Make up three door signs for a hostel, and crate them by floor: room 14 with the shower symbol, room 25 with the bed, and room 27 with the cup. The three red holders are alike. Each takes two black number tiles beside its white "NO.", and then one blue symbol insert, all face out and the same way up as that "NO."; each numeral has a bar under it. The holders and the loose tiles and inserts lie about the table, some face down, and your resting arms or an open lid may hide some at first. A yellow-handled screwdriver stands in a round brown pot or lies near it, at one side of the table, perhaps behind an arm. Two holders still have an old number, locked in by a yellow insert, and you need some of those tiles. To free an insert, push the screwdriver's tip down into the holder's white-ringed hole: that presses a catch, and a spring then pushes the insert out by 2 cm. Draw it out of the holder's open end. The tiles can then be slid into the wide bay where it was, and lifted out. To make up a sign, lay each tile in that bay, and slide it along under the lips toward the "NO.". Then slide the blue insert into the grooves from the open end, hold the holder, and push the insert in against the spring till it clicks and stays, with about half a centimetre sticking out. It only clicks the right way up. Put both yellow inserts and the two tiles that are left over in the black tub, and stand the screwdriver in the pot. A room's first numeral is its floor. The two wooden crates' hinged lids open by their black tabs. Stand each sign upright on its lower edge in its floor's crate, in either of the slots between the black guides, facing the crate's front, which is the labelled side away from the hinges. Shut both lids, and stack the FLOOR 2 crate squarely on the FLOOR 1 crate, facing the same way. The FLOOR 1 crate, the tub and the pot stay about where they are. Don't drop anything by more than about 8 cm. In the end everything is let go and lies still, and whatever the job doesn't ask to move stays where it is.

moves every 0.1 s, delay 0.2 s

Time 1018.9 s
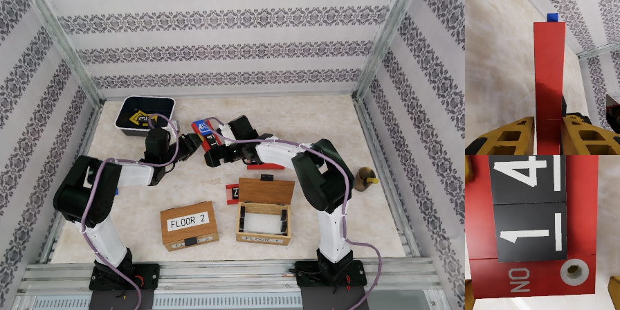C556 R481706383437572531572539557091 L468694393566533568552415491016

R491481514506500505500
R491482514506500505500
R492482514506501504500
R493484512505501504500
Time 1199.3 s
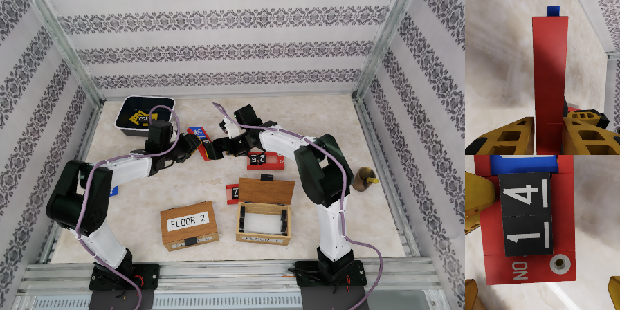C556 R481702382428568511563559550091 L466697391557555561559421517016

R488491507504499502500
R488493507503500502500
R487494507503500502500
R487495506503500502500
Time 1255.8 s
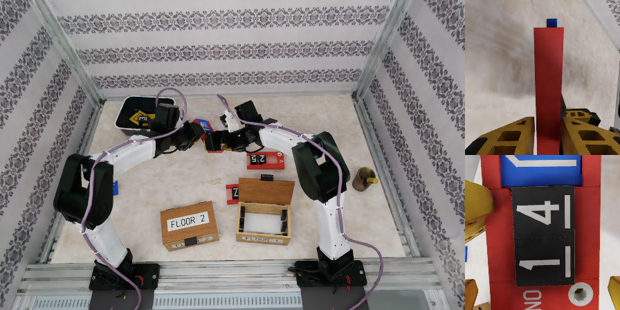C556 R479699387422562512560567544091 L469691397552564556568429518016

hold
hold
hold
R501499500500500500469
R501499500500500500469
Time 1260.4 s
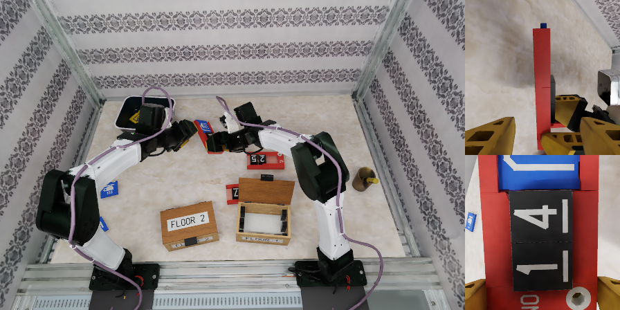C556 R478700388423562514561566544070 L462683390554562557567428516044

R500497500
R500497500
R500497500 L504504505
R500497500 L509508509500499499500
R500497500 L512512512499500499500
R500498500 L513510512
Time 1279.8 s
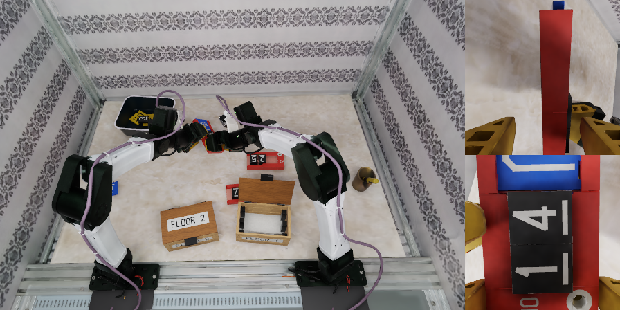C556 R478699388422562514561566544070 L469691395556563554567427515044

L499503499
L499503499
L500502499
L500502499
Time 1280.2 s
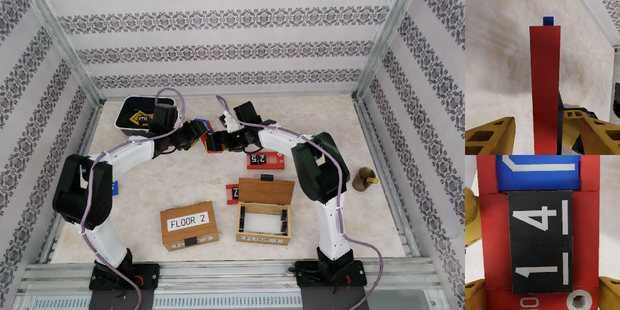C556 R478699388422562514561566544070 L469690396556562555566427516044

L500501498
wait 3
L500500499500500500464
L500500499500500500464
L500500499500500500481
L500500500500500500493
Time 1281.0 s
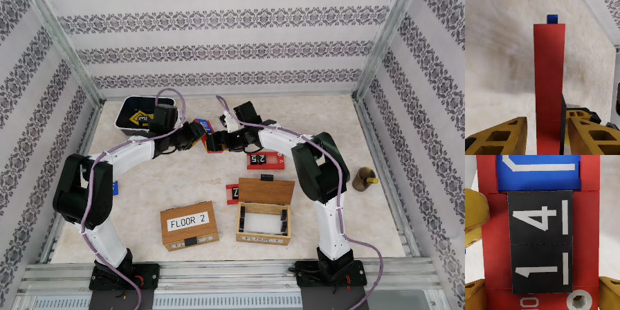C556 R478699388422562514561566544070 L469691396555563555566427516016

L500500500500500500493
L500500500500500500493
hold
hold
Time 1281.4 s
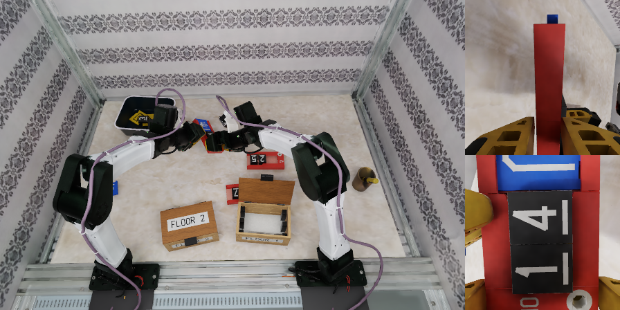C556 R478699388422562514561566544070 L469691396555563555566427516016

R500501500500500500522
R500501500500500500522
R500501500500500500515
L501497502
L501496502
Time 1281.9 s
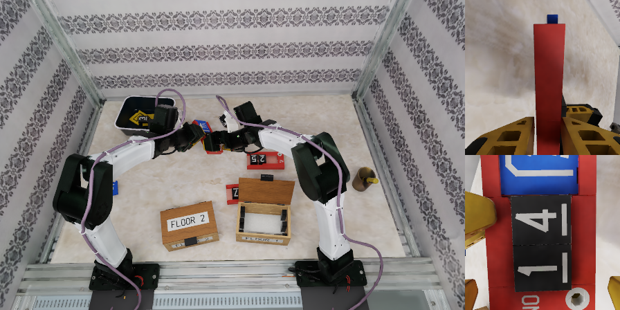C556 R478699388422562514561566544090 L468692395554564554567428518016

L501496502
R509498497499499499500 L501496502
R518495494498498499500 L501496502
R526488491498498498500 L501496502
R531482488497499498500 L501496502
R530479486497499499500 L501496502
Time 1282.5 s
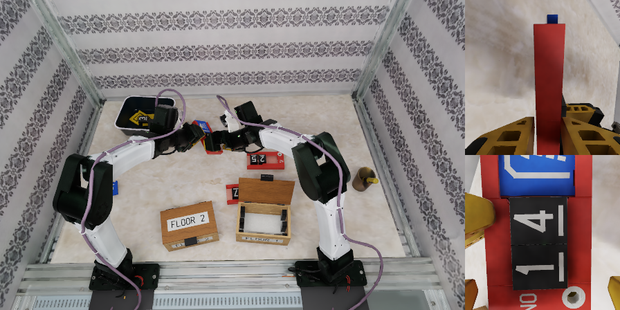C556 R480698388423562514561566544090 L468692395554564554567428518016

R521485484496498499500 L501497501
R516490485496498499500 L501498500
R513495487495499499500
R511497488495500499500
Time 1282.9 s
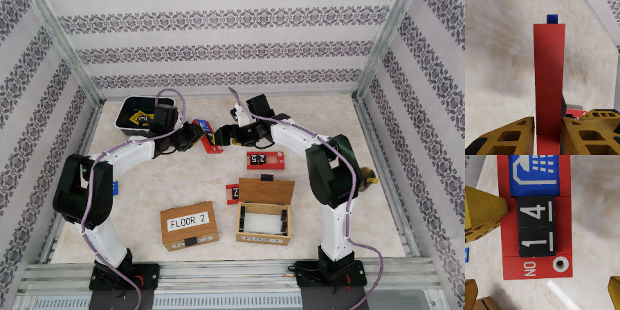C556 R488691388423562517562565544090 L469691396554563555567428517016

R506499489496499499500
R501502490496499499500
R497505490496498499500
R495507490496498499500
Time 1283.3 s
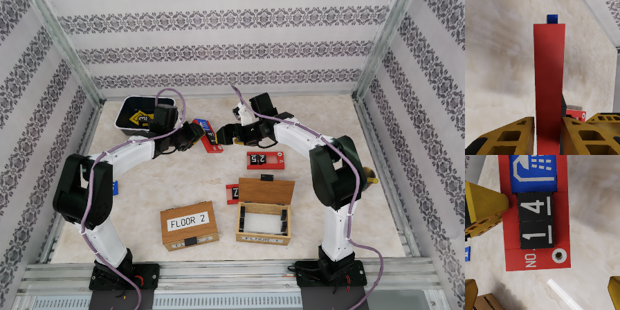C556 R489690388423562517563565543090 L469691396555563555567427517016

R494508491496498499500
R493509491496498499500
R494508492496498499500
R495508493496499499500
R497508494496499499500
R497508494496499499500
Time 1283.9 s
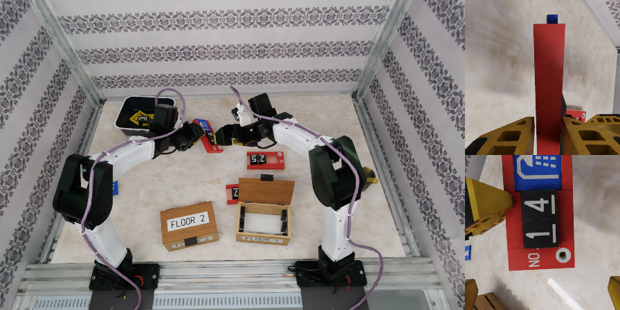C556 R488690387423562517562565544090 L469691396555563555567427517016

R497508494497499499500
R497508494497499499500
R498508495497499499500
R500508497497500499500
R501508498497500499500
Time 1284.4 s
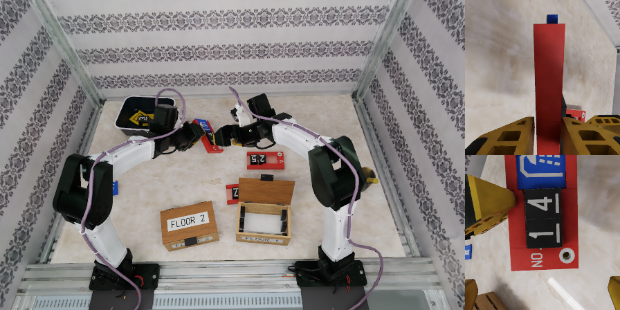C556 R487690386423562516562565544090 L469691396555563555567427516016

R501508498
R501507498
R501506498
R501504499
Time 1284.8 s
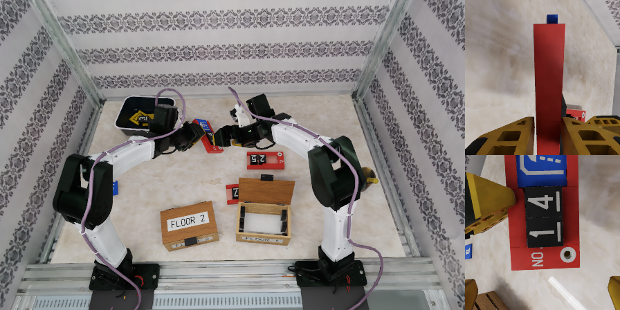C556 R487690386423563515562566543090 L469691396555563555567427516016

R501502499
hold
hold
hold
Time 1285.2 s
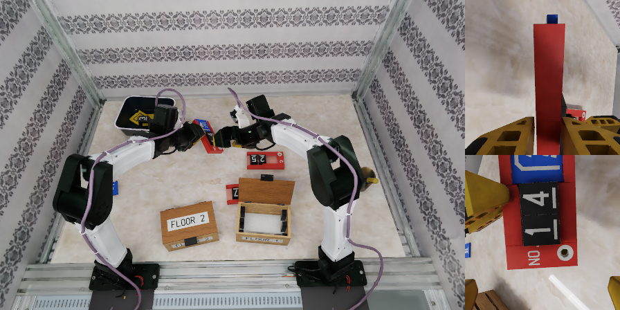C556 R488691385424563514562566542090 L469691396555563555567427517016

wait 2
R493502504502500502500
R486504508504499503500
R481508509504499503500
R478508508504498503500
R479503508505499504500
R482497510506499504500
R486491512507500504500
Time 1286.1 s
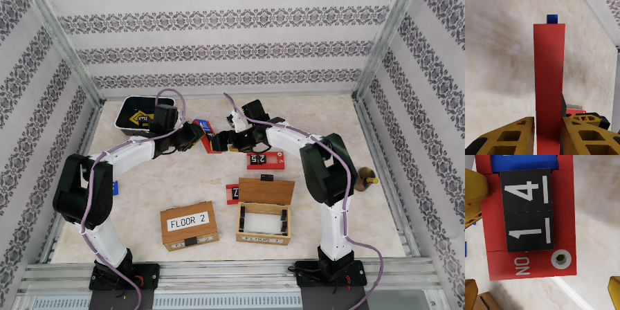C556 R484699385424564511562567541090 L469691396555563555567427517016

R488492511506500503500
R487491511506500503500
R486492510506500503500
R485492511506500503500
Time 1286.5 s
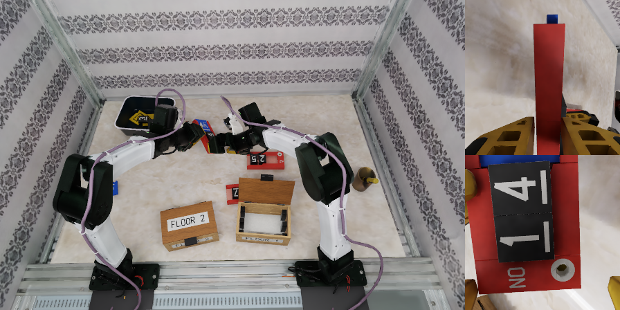C556 R482700385424564511562567541090 L469691396555563555567427517016

R485490512507500503500
R488487513507500503500
R490485513508500503500
R491483514508501503500
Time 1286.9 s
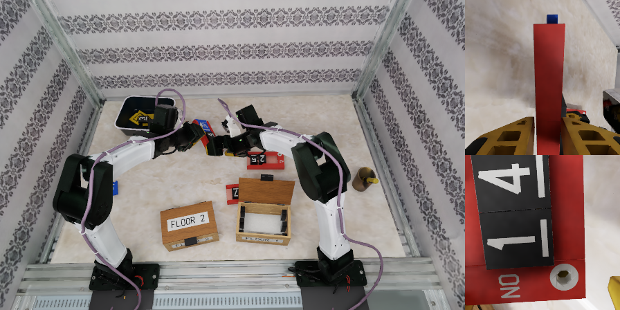C556 R480703384424564509561568540090 L469691396555563555567427517016

R491483514508501503500
R491483514508501503500
R492483514508501503500
R493485512507501503500
R496491509505501501500
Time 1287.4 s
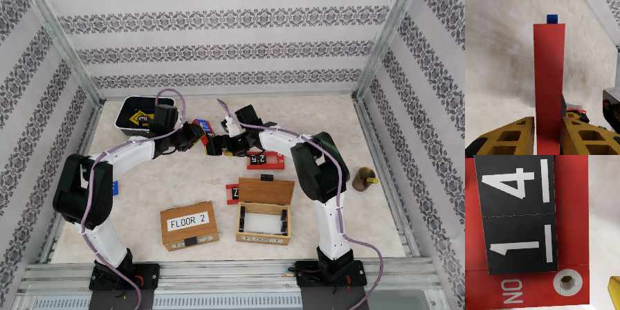C556 R479701385423562510560568542090 L469691396555563555567427517016

R499496505
R500499503
hold
hold
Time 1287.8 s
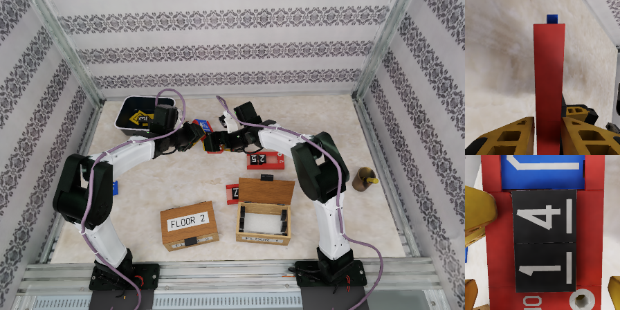C556 R477699387422561513559567545090 L469691396555563555567427517016

hold
hold
hold
R500500499500500500469
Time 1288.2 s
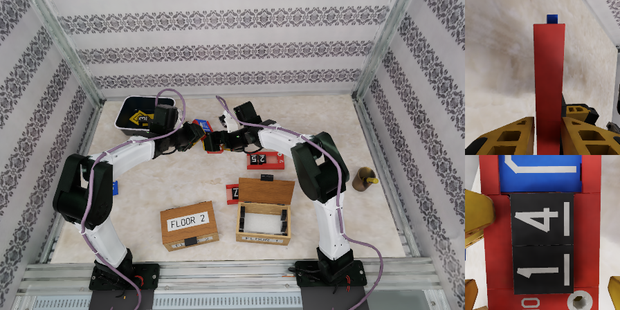C556 R478699388422561514560566545090 L469691396555563555567427517016

R500500499500500500469
R500500499500500500484
R500500499499500500491
R500500499499500500490
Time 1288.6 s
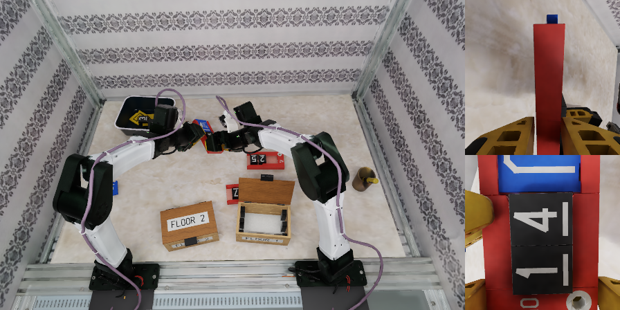C556 R478699388422561514560566545070 L469691396555563555567427517016

R500500499500499500490
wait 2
L500500500500500500522
L500499500500500500522
L500500501500500500515
R500498500 L499505500
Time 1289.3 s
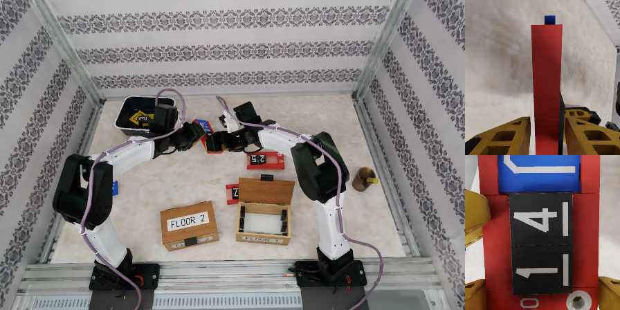C556 R478700388422562514560566544070 L469690396555562556566427515036

R499497500 L499508500
R499497500 L499508500
R499496500 L493505494496500501500
R499497500 L487503487495501502500
R508491500501500501490 L479494480495500502500
R515487500 L475487475496500502500
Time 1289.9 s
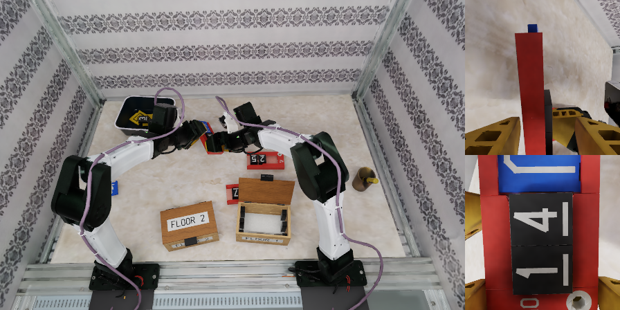C556 R478700387423562513561566544070 L469689396556562556566426515036

R519485500 L473485476498500502500
R510488499 L477490483499499503508
R502489500 L483499488498499504508
R494490499 L486505492498499504500
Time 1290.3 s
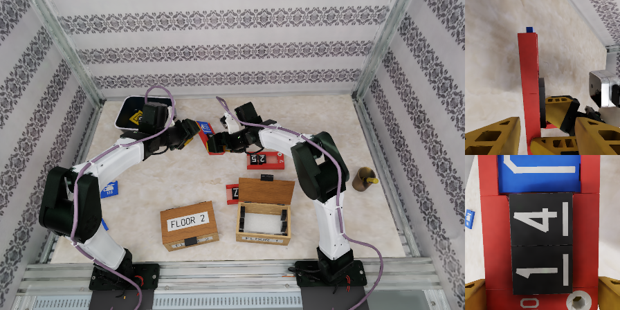C556 R480701388424563513562565544070 L464680391556560557565425514040

R492492499 L486507493498499504500
R492492500 L489509495498499504500
R493492501 L493510497498499503500
R496492503501502502490 L496512498498500503500
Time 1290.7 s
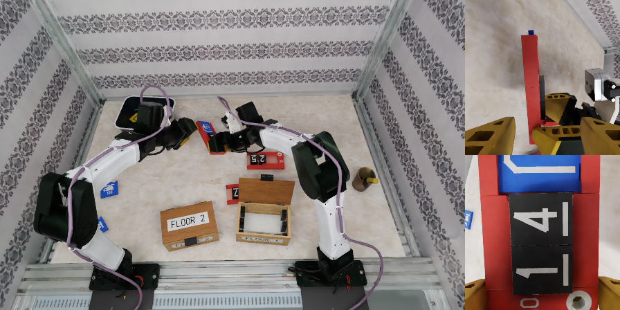C556 R479701387424563512561565544070 L462680390556560558565425515044

R497491504501502502490 L498514499498500503500
R497492504501502502490 L500516501498500503500
R497492504502501502490 L499516501498500503500
R498493504502501502490 L498516502498500503500
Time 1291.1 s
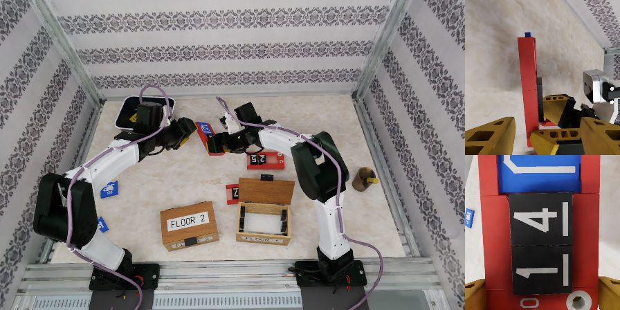C556 R479701387423563512561566543070 L462680390556560558565425515044

R498493503502501502490 L498516501497500503500
R499494502 L498516501497500503500
R499495501 L498516501497500503500
R500496500 L498516501497500503500
